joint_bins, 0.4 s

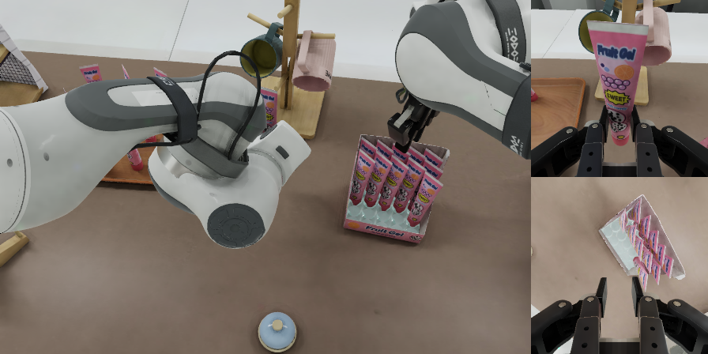R joints 62 0 -36 -103 -1 104 -23, 504 -159 267, 0 2 -100, 78 -63 -1, 30. L joints -24 4 -19 -125 102 147 -124, 577 70 174, 87 -2 -49, 0 -100 3, 27. Camera 2 2 851, 57 7 -82, 12 -99 -1

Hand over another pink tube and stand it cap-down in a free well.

132 136 132 154 132 108 135 88 120 118 121 123 120 128 135 0
